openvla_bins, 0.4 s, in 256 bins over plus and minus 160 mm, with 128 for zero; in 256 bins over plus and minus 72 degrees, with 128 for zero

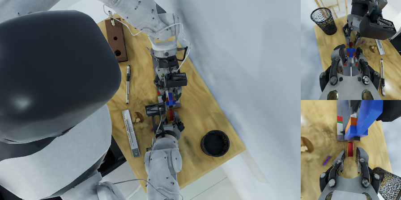R 76 65 1342, 14 -52 84, 94 -19 -28, 32. L 68 -9 1275, 12 93 35, -99 14 -3, 29. Camera 1359, 0 -16 -99

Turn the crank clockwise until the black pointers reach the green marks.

128 128 128 127 129 129 0 128 128 128 127 128 128 0
